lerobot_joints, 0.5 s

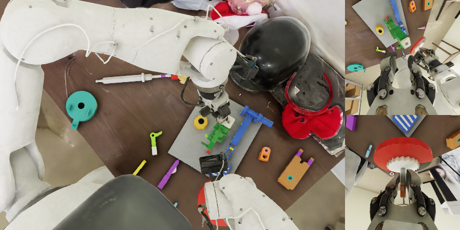R joints 43 -68 -46 -125 32 26 53, 266 -135 160, -2 -12 -99, 81 -59 6, 15. L joints -41 -66 40 -90 -74 23 -54, 403 40 277, -13 -38 -92, -11 -91 39, 27. Camera 203 -3 1264, 13 12 -98, 69 -72 0
{"right_j1.pos": 43.1, "right_j2.pos": -68.1, "right_j3.pos": -46.4, "right_j4.pos": -124.6, "right_j5.pos": 31.9, "right_j6.pos": 26.4, "right_j7.pos": 53.3, "right_grip.pos": 12, "left_j1.pos": -40.9, "left_j2.pos": -66.1, "left_j3.pos": 39.6, "left_j4.pos": -89.8, "left_j5.pos": -74.0, "left_j6.pos": 23.2, "left_j7.pos": -53.8, "left_grip.pos": 23}

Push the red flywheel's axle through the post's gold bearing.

{"right_j1.pos": 49.7, "right_j2.pos": -62.7, "right_j3.pos": -48.8, "right_j4.pos": -130.1, "right_j5.pos": 23.1, "right_j6.pos": 21.4, "right_j7.pos": 49.6, "right_grip.pos": 0, "left_j1.pos": -41.2, "left_j2.pos": -77.4, "left_j3.pos": 36.4, "left_j4.pos": -79.5, "left_j5.pos": -73.8, "left_j6.pos": 26.4, "left_j7.pos": -53.3, "left_grip.pos": 23}
